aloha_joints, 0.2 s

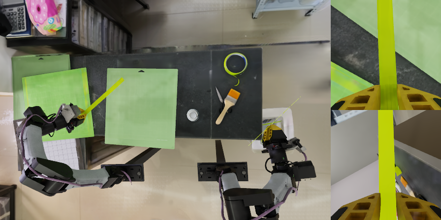R joints -81 92 31 -22 -71 31, 188 -423 77, 94 10 -32, -33 35 -87, 16. L joints 43 110 77 -70 37 103, 290 362 87, 28 -57 -77, -84 -54 9, 16. Camera 289 -211 1055, -1 20 -98, -6 -98 -20
[0.747, 1.924, 1.350, -1.227, 0.653, 1.793, 0.17, -1.422, 1.599, 0.548, -0.376, -1.242, 0.543, 0.17]

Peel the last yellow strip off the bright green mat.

[0.665, 1.829, 1.345, -1.254, 0.753, 1.818, 0.13, -1.481, 1.721, 0.574, -0.329, -1.228, 0.623, 0.13]
